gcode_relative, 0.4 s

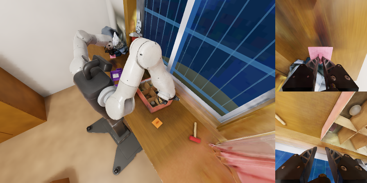R 424 -322 189, 55 -8 -83, -6 99 -13, 30. L 473 591 122, 20 32 -93, -85 53 0, 7. Camera -110 -435 913, 41 40 -82, 70 -71 0

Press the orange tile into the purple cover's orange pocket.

T1 G91 G1 X-133.7 Y-22.0 Z-70.5 A4.6 B14.3 C-5.6 S29.9
T2 G91 G1 X0.0 Y0.0 Z0.0 A0.0 B0.0 C0.0 S0.0
